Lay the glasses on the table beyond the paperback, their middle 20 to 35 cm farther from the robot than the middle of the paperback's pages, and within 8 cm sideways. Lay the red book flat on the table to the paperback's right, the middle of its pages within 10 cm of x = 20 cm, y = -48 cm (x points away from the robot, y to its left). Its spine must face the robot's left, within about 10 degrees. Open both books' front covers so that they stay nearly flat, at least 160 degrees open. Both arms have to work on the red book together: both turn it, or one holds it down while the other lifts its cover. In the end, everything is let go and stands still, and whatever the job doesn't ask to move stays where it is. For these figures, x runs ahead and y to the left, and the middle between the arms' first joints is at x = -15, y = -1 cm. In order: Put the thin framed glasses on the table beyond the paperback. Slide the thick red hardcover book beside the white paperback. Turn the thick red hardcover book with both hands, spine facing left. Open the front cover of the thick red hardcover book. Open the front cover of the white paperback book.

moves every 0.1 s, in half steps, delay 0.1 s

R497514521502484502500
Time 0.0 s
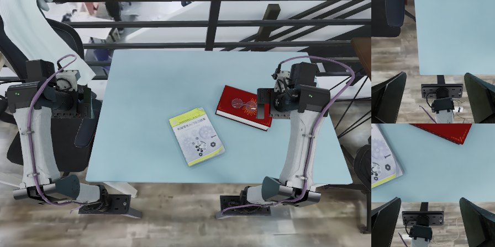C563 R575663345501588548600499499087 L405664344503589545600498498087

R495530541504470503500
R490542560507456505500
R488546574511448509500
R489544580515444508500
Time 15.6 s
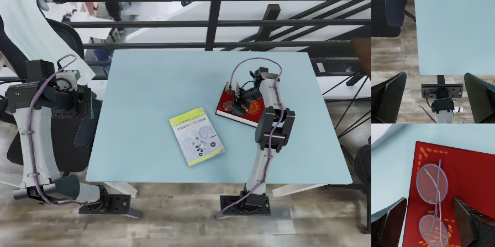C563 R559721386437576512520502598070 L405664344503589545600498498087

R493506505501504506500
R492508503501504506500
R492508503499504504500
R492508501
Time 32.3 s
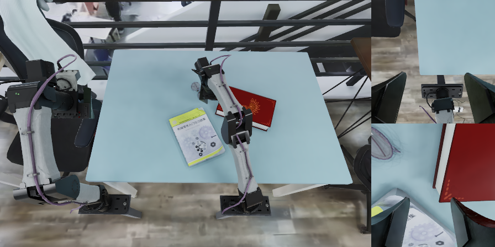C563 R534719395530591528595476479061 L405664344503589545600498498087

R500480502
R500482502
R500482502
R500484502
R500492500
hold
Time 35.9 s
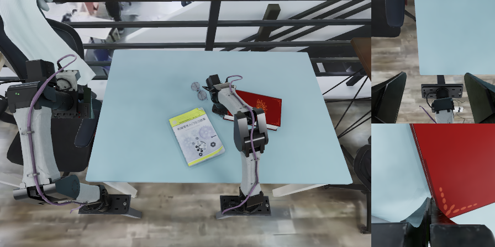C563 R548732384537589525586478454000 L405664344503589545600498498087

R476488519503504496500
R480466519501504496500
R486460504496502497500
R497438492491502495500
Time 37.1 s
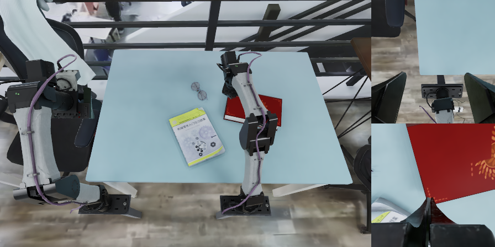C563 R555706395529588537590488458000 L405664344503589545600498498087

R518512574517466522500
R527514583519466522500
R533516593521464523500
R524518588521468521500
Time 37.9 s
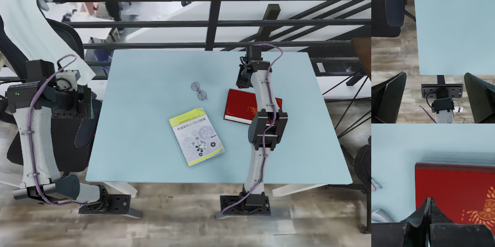C563 R567706412502585552598509481000 L405664344503589545600498498087

R507538566516476514500
R499542557511480511500
R499538557511484509500
R505534554513488508500
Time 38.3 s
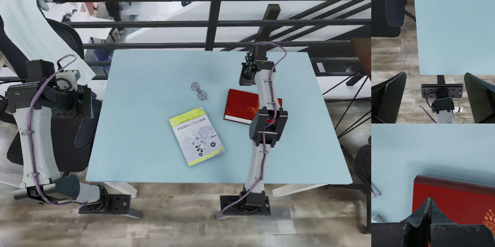C563 R568709418494583555598515489000 L405664344503589545600498498087

R508530545511490507500
R510528543511490507500
R510530545511490507500
R510534543511490507500
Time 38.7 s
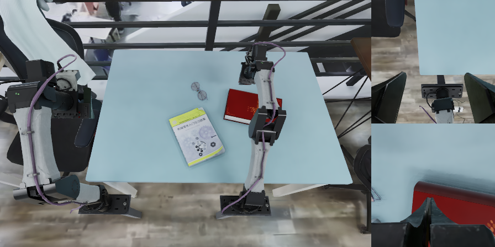C563 R568711420492582556598516491000 L405664344503589545600498498087

R510530541511492507500
R507526537511492505500
R507520535511494505500
R506518533511494505500
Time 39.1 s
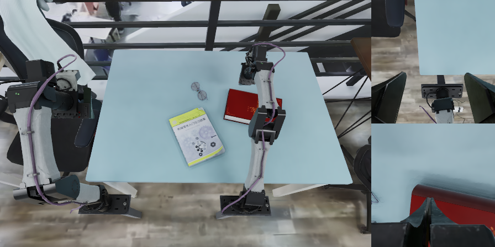C563 R569713422490582556598517492000 L405664344503589545600498498087

R506516533511494505500
R506518531509494505500
R505516526507494505500
R504512516504496503500
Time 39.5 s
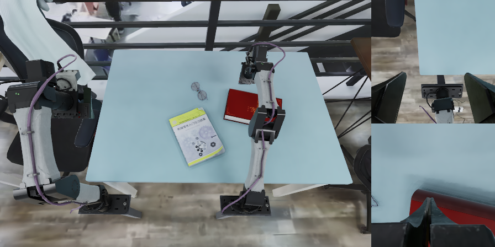C563 R569715424489581558598518494000 L405664344503589545600498498087

R499502508
R497494504
R496496501
R498496498
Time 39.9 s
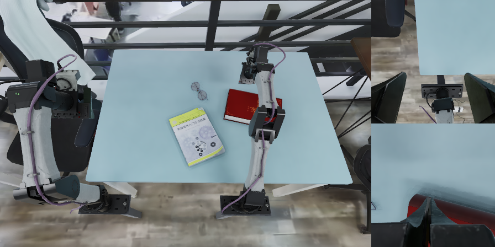C563 R570716426487579559598520495000 L405664344503589545600498498087

hold
hold
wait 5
R499522506 L500500500500500500460
R498544514 L500500500500500500460
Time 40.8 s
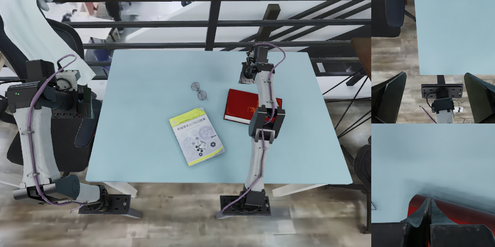C563 R570716426487579560598520496000 L405664344503589545600498498080

R497566521 L500500500500500500460
R497588527 L500500500500500500460
R499606524496500499500 L500500500500500500460
R499610524 L500500500500500500478
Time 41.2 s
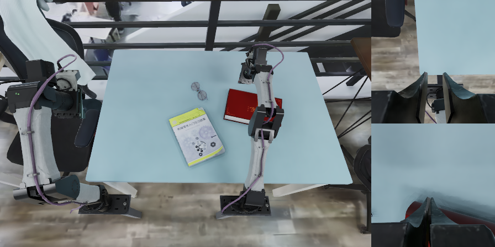C563 R570721429487578561598520496000 L405664344503589545600498498012

R496580513
R494550501
R492528485
R489510475
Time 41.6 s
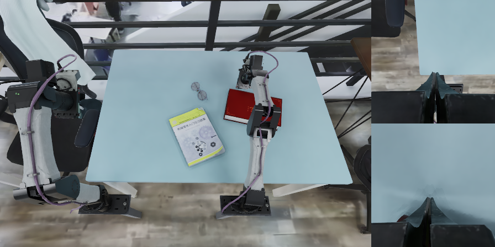C563 R570733430486580559598520495000 L405664344503589545600498498000

R476498455493496491500
R460504431480494485500
R458506425474492483500
R449510404467492478500
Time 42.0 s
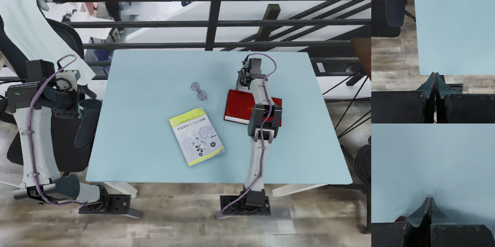C563 R569733428489579561599516496000 L405664344503589545600498498000

R444516386460494475500
R450520386459496477500
R451526373454500474500
R457532360449506468500
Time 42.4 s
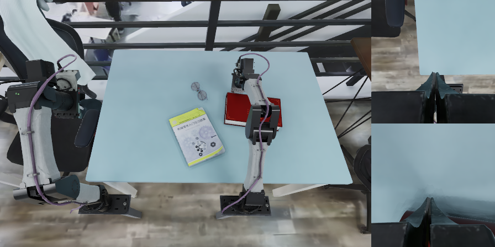C563 R564730421497582557600505497000 L405664344503589545600498498000

R465534361450506472500
R468538349448514471500
R474542338450522470500
R484544353452520476500
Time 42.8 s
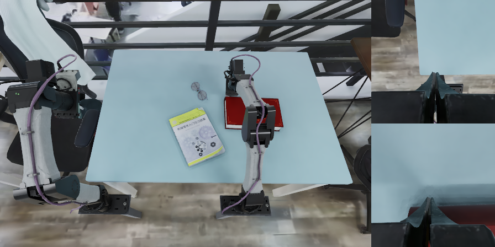C563 R559729413510584552599492494000 L405664344503589545600498498000

R490546366453516482500
R497548359453524478500
R500546337452532472500
R499548341450526474500
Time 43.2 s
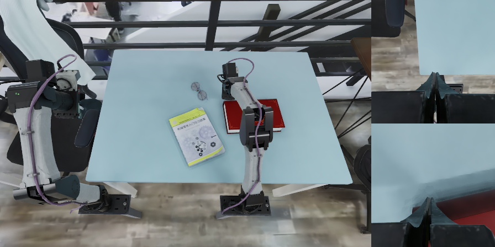C563 R556728406520585549598484486000 L405664344503589545600498498000

R506548362451520480500
R517546383455516484500
R522544360455520478500
R522544360453516478500
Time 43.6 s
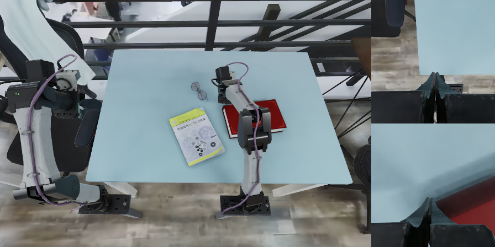C563 R553729401528584546596480479000 L405664344503589545600498498000

R522544336450522472500
R525544353450518476500
R526544363451514480500
R500500500500500500500
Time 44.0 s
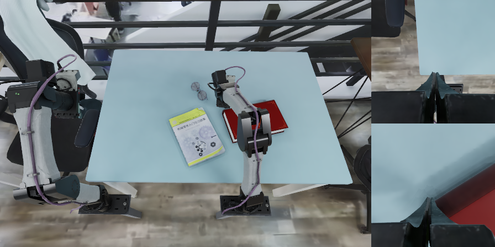C563 R552729395533584543594477474000 L405664344503589545600498498000

R500500500500500500500
hold
R501502494
R503502494
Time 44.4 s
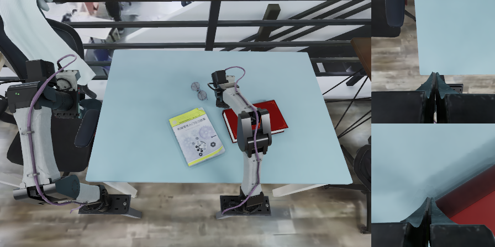C563 R552729395532584543594478474000 L405664344503589545600498498000

R505502493
R505502493
R508498501496510488500
R511494507493520481500
R511496507493520481500
R510504497491524479500
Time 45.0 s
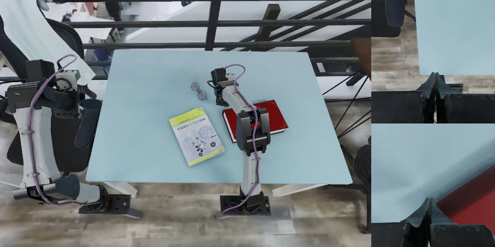C563 R552727398536583543592476470000 L405664344503589545600498498000

R514510484487528476500
R514508486489526475500
R517506488488528473500
R518504483486530472500
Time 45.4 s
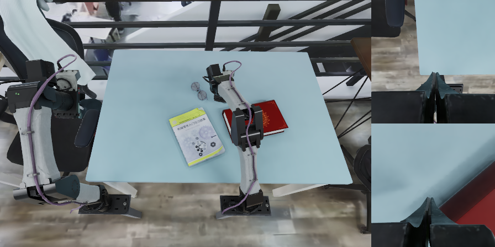C563 R552727401545580538587469462000 L405664344503589545600498498000

R518502485488528471500
R517508474487522478500
R517510461485514482500
R516506466488510485500
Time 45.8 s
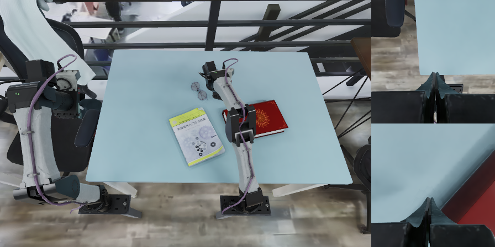C563 R553726403555577532580463453000 L405664344503589545600498498000

R511506476490506487500
R510506481492504489500
R506506485495502491500
R502506488495502495500
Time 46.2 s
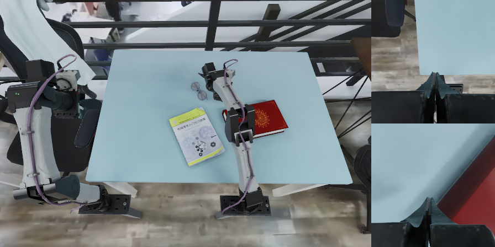C563 R554726401558576529577459452000 L405664344503589545600498498000

R503508492
R503508494
R502506498
hold
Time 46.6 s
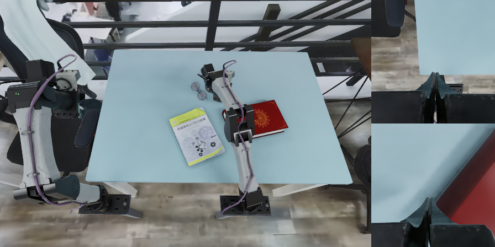C563 R554727400560575527576456452000 L405664344503589545600498498000

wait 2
R498512502
R499524504502500502500
R497536506
R495544511
R496530513508498503500
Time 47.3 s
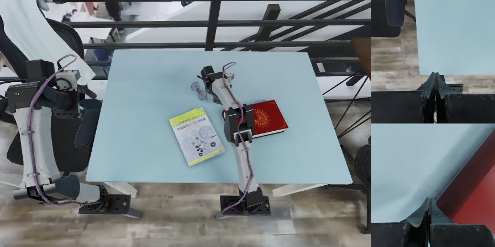C563 R555730398561575524576454454000 L405664344503589545600498498000

R495518509509498505500
R499506496511498505500
R499486494515498506500
R500488472505502509500
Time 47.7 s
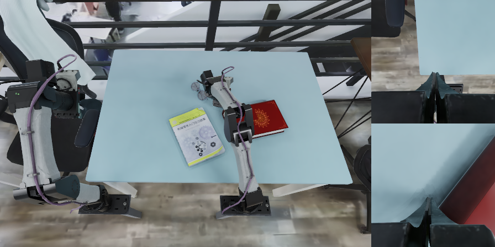C563 R555735397562574525575453453000 L405664344503589545600498498000

R503490447491504511500
R504494425481506513500
R504496409474508516500
R506498396470510518500
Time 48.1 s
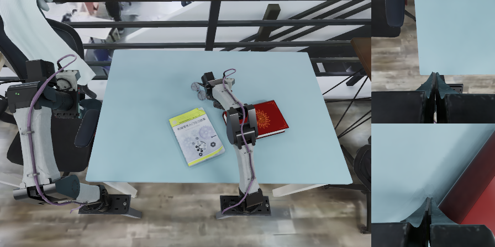C563 R555734393560575526576456451000 L405664344503589545600498498000

R508500390468510518500
R510500382470510516500
R514498381472510514500
R519494386478510513500
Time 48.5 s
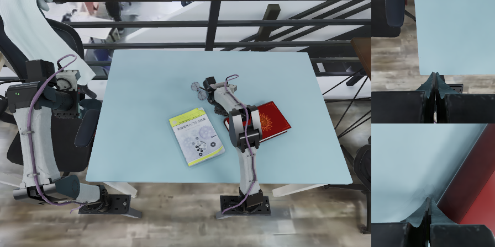C563 R556735382558580519576456452000 L405664344503589545600498498000

R522490394483510510500
R525490400487510510500
R528490405491510509500
R526488426495510509500 L529508504502504498500
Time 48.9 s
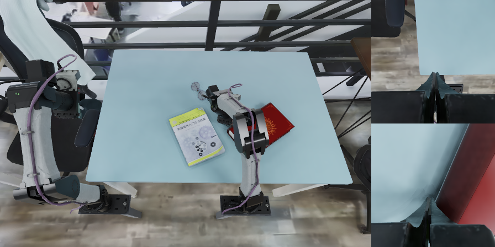C563 R558735368557581511575454453000 L405664344503589545600498498000

R525488442497510508500 L560514508505510495500
R524488454499508508500 L582520511507514493500
R520488465499506506500 L560508510509506495500
R521488463497506506500 L556502515515502494500
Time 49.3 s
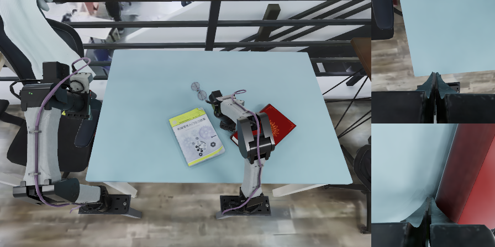C563 R561735361556582510574455451000 L414668344509590543599495489000

R523488463497506504500 L563504518515502492500
R529488458497506504500 L579510518515506492500
R527488460495504505500 L557504519513504494500
R505480489497504504500 L555504521515502492500
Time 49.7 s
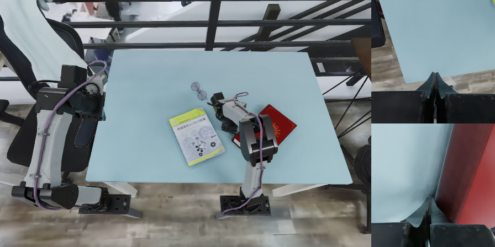C563 R562735358556582509574456450000 L426671345515588544598492482000

R484472516499502506500 L561504522517502492500
R468464534501502506500 L579510520517506492500
R470472530501502506500 L561502518515502492500
R479470509497502506500 L557500523517500492500
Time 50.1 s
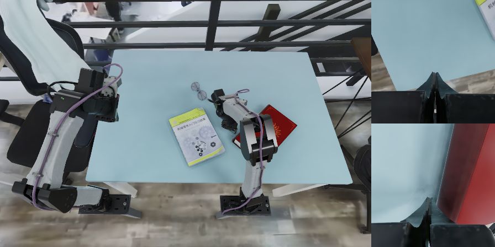C563 R561732362555583510574457448000 L437674347521587545596490475000

R489462489493502505500 L562500524517502490500
R492450489495502505500 L578508524517506490500
R491458493497500506500 L561502520515504490500
R493440491499500506500 L560504524515502490500
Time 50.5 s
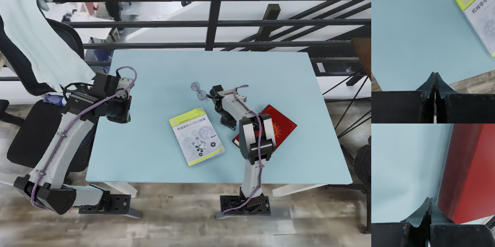C563 R560728363556583509573456448000 L447676348527584547594487469000

R493420491499500506500 L566508529515502490500
R491396495501500506500 L583514529513506490500
R491410493503500508500 L566512527511504492500
R508418483506502511500 L567516531511502492500
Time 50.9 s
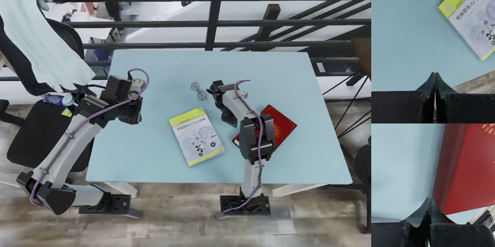C563 R560720364556583508573455449000 L458677349533581549591485463000

R523424475510504517500 L571520531511502492500
R532416480517504522500 L587524531511506490500
R528430482515502520500 L568520527509504491500
R536452481515502522500 L567518531511504490500
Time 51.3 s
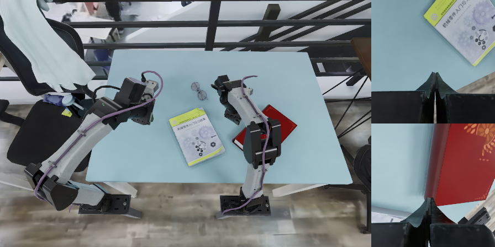C563 R562711363553584511574461445000 L469681350538579549589483457000

R536476481515500524500 L575516530511504490500
R544486484522502529500 L593520530513508488500
R529480502526500527500 L572518527509506491500
R526474515532498526500 L570514529511504489500
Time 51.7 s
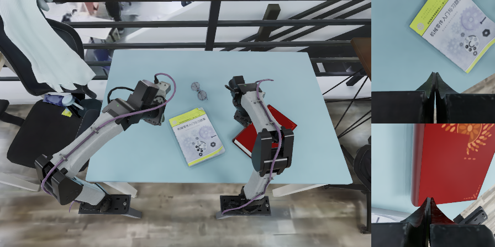C563 R570709357547588509574467441000 L480684352544576548585482451000

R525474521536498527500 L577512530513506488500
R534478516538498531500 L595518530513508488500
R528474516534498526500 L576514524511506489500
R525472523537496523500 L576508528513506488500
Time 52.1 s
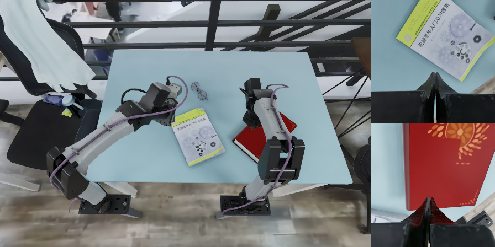C563 R577709355539591514574479436000 L490688353548574547582481446000

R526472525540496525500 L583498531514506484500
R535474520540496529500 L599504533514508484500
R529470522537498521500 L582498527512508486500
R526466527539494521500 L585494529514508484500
